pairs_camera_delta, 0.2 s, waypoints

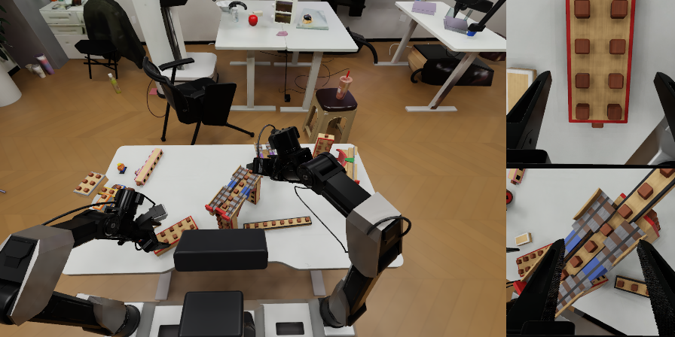R 14 -3 695, -52 -2 85, 85 8 52, 58. L -303 220 760, 39 33 86, 57 65 -51, 84. Camera 804, 1 -63 -78

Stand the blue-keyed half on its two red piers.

R: position x=-3 y=+3 z=+4 rotation rx=-2.7 ry=-6.3 rz=+5.7 grip=-1 | L: position x=+0 y=+0 z=+0 rotation rx=+0.0 ry=+0.0 rz=+0.0 grip=+1
